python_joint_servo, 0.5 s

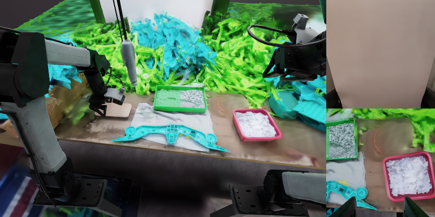R joints -1 71 87 -79 -6 7, 262 -297 286, 46 10 -89, -8 -99 -15, 48. L joints -4 113 77 -57 0 88, 341 286 31, -6 0 -100, -100 3 6, 78. Camera -96 2 553, 64 3 -76, 4 -100 -1
right.servo_j([-0.023, 1.236, 1.518, -1.381, -0.106, 0.124])
right.gripper.move(0.048)
left.servo_j([-0.071, 1.974, 1.344, -1.001, 0.002, 1.529])
left.gripper.move(0.078)

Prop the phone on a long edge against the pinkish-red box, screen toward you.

right.servo_j([0.164, 1.141, 1.390, -1.268, -0.105, 0.430])
left.servo_j([-0.156, 1.741, 1.223, -1.183, 0.144, 1.272])
left.gripper.move(0.066)
